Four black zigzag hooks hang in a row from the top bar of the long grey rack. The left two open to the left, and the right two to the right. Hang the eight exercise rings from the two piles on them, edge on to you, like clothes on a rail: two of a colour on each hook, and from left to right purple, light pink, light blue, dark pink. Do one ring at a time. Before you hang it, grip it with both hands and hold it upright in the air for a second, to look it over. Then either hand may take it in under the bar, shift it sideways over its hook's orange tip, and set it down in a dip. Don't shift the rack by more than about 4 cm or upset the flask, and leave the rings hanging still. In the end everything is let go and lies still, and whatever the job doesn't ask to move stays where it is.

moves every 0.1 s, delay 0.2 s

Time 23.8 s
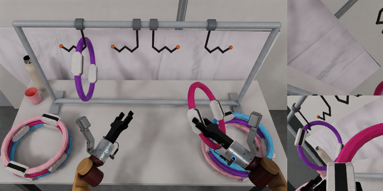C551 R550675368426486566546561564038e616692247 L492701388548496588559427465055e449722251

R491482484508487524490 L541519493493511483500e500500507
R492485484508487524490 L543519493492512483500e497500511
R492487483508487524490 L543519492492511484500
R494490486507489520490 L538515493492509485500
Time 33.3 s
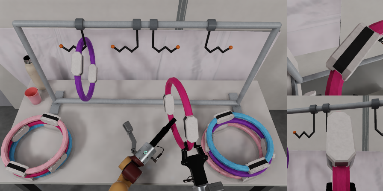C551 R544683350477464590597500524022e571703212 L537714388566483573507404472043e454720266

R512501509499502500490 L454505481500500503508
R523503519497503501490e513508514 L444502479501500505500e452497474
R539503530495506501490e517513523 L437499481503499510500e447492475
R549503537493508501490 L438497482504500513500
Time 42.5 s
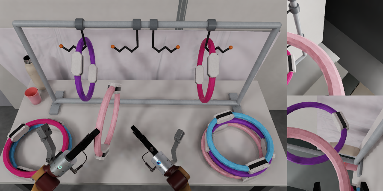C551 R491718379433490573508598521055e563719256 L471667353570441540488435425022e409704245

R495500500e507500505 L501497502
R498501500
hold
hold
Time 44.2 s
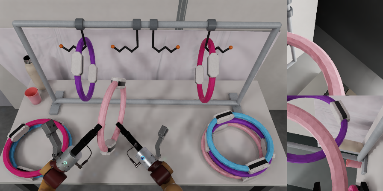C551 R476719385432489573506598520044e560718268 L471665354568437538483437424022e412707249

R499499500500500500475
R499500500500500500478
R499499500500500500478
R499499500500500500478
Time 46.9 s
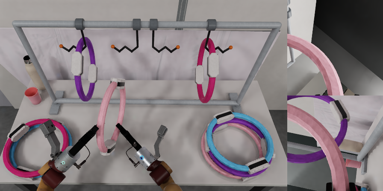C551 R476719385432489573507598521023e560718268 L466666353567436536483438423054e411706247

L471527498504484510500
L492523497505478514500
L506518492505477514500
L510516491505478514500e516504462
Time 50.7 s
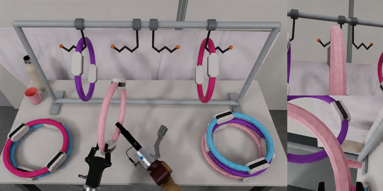C551 R476719385432489573506598521043e561718267 L469687349520462591598499478022e445708210

R514501492500500500513
R527502485500500500513
R547503478500500497509 L497496513498499498490
R559499474501500494500e549496470 L495493526495498497490e493512521
R566494477502500488500e556490472 L491485542494497496490e494520537
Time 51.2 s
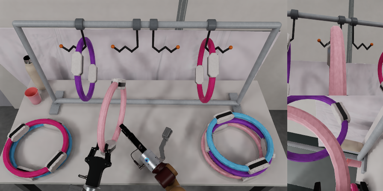C551 R486718380431489572507597521055e569718262 L469688350519464591598497478022e445709213

R565491479503499484500 L492481551492497495490
R566485482505499480500 L490476556491496496490
R565485482505498477500 L491474555492496497490
R565483482506498474500 L493471554492496499490e501514570
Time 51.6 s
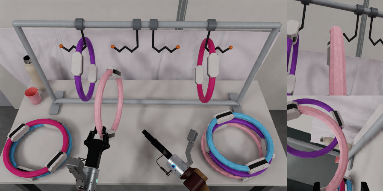C551 R512715373429500571527593527056e590712253 L465684370513476596598488484022e444716229

R565484482506499472500 L496471555490496501490e500507577
R563485483505499471500 L500467554489496505490
R561487483505499470500e540453479 L502464553489495507490
R558491484505499469500e532454480 L504466543491496508490
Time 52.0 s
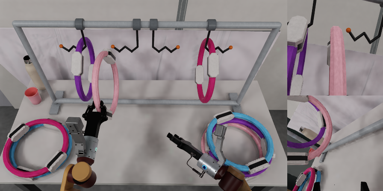C551 R538708367431520570557574536056e611697246 L461675392506494600599488493022e445720257

R554493484504499469500 L504470535493497509490e500479562
R551496484503499469500 L503478525494498507490e495480545
R549497484503499469500 L502483518496499505490
R541498485502500474500 L501491510498499503490
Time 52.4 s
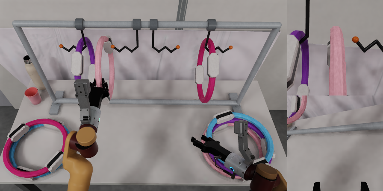C551 R562705362444542572583538542056e622681239 L462664407502507600600497499022e446715281

R532498487501500479500 L499496504
R521498490500500485500
R515498493500500490500
R507499496500500495500 Le493498502
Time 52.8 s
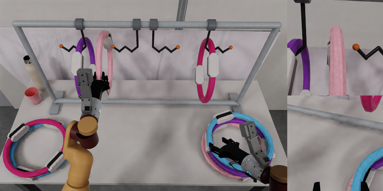C551 R576704358460555573590509542056e624674234 L462662409501509600600500499022e445712287

R501500498 Le493498502
hold
hold
hold
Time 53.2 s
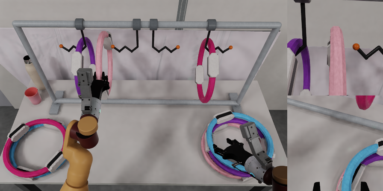C551 R578704357463557573590505543056e624673232 L462662409500509600600500500022e444711287

hold
hold
hold
hold
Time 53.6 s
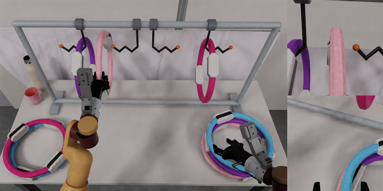C551 R577704357463557573590505542056e624673232 L462662409501509600600500499022e444711287

hold
R502511503 L512499499
R503523506501501500500 L524498499
R504532507501501499500 L540499498
R504534507500501498500 L546500498
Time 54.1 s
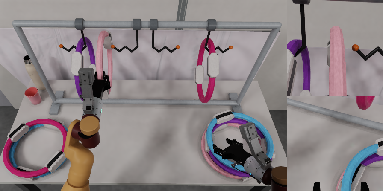C551 R578707359463556575591504542056e625673233 L466662409500509600600500500022e447711289

R503527506 L552501498e518495509
R502519505500500499500 L551500498e515493511
R502509503 L538509498
R501503501 L526518498
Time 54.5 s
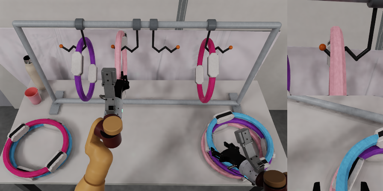C551 R579718361465556575591503541056e625672235 L485662409499509600600500501022e454710291

L510523500
L505522500e486502497
L501516500e483500500
L500510500
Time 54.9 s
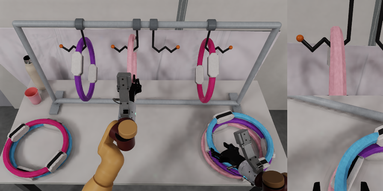C551 R579719361465556575591502541056e626672236 L492669409501509600600499499022e455711291

L501504499
L500503499
L500502500
hold
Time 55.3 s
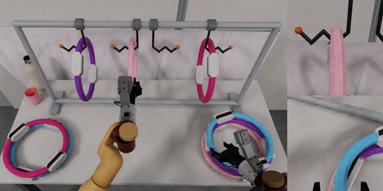C551 R579719361465556575591502541056e626672237 L492671409501509600600500499022e452711290

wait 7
R499513503499499498500 L500501500500500500515
R498525505497498496500 L500501500500500500515
R498530505497498497500 L500501500500500500513
R498526505 Le490497504
R498520503 Le488496505
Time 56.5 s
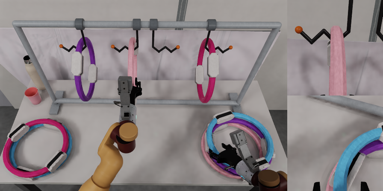C551 R579727363466559573590500543056e627671240 L492671409500509600600500500035e452711291

R498514502 L499498500
R499506501500500500460 L500498490
R500502500500501500460 L500498480
R500500500500500500460 L499499469
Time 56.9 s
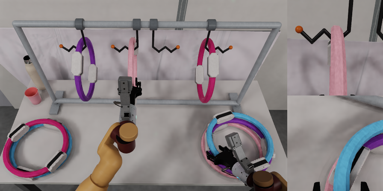C551 R578733364466559573590499543045e628671243 L492671408500508600600500500035e450711290

R498500500500500500474 L499499463e486507484
R499500500500500500478 L499499467499501500520e486505488
R499500500500500500478 L500499474500501501520
R499500499500500501478 L501501486500501500513
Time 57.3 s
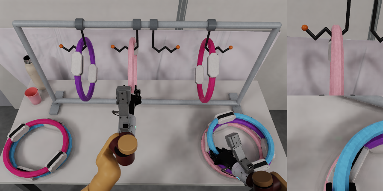C551 R579733364466559573591499542023e628672244 L491669395500509600600500500042e448713285

L502504495
L501503499
L500503499
L500502499
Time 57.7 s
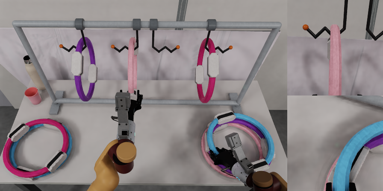C551 R578733364466559573591499542023e628672243 L491669392501508600600500499055e447714283

L501502499
hold
hold
hold
